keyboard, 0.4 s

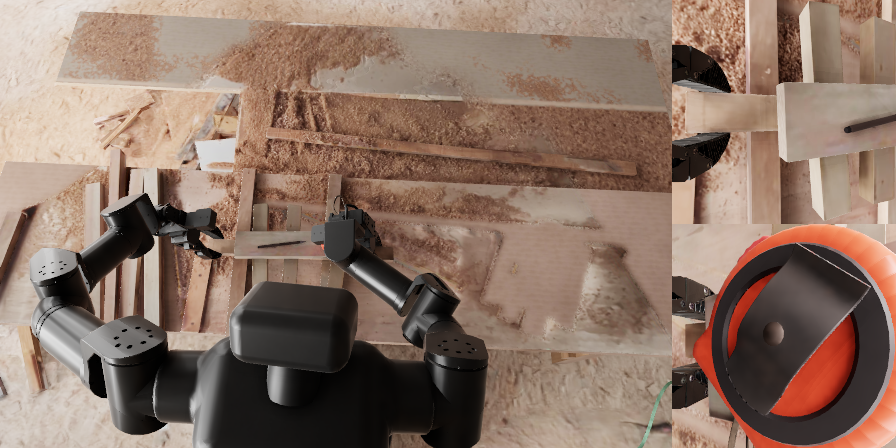R 142 1300 453, 38 93 -2, 4 0 100, 41. L -325 1294 470, 43 90 -1, -4 1 -100, 43. Camera 1353, 2 92 39, 100 -2 0

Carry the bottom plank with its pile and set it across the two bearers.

R> a3 f11 x41 L> a3 f9 x43
